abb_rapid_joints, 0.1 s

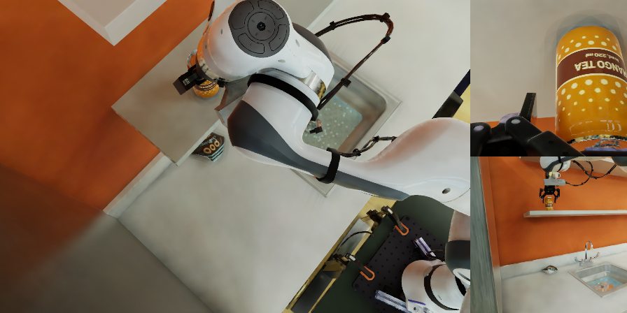R joints 5 24 9 -60 -16 109 22, 761 107 574, 45 -9 -89, 18 98 -1, 87. Camera 450 356 1224, 21 -23 -95, -75 -66 0
MoveAbsJ [5.1,24.0,9.3,-60.3,-16.4,108.7,22.4], vmax, fine, tool0;
g_MoveTo 86.6;

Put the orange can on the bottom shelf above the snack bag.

MoveAbsJ [4.9,23.2,9.4,-61.2,-16.3,109.3,22.5], vmax, fine, tool0;
